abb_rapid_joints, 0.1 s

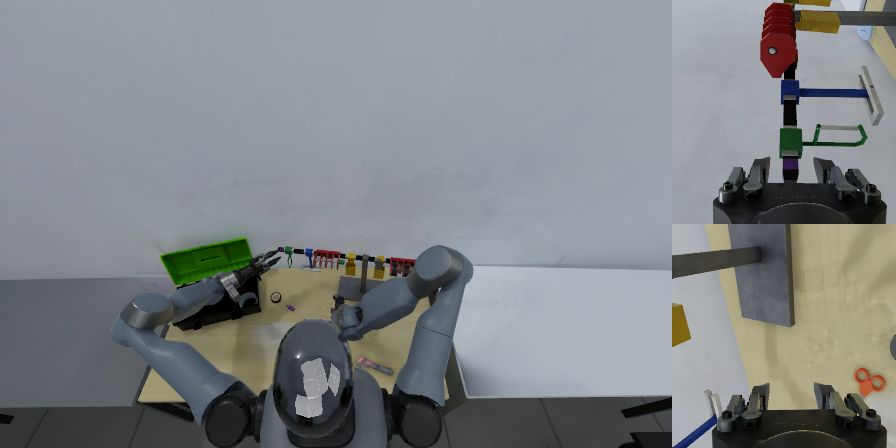R joints -119 -71 70 129 -83 25 -43, 438 -8 154, 62 26 -74, -78 18 -60, 46. L joints 126 37 -47 -82 9 -30 -59, 603 225 274, 59 -81 0, 0 0 -100, 46. Camera -111 -51 1242, 68 2 -74, 0 -100 -3
T_ROB_R: MoveAbsJ [-119.3,-71.0,70.2,129.3,-83.4,25.2,-42.7], vmax, fine, tool0;
T_ROB_R: g_MoveTo 45.8;
T_ROB_L: MoveAbsJ [126.1,36.9,-47.5,-82.1,8.8,-29.8,-58.7], vmax, fine, tool0;
T_ROB_L: g_MoveTo 46.2;

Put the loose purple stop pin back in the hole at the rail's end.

T_ROB_R: g_MoveTo 47.4;
T_ROB_L: MoveAbsJ [128.4,37.9,-47.2,-78.2,17.8,-29.4,-63.7], vmax, fine, tool0;
T_ROB_L: g_MoveTo 40.5;
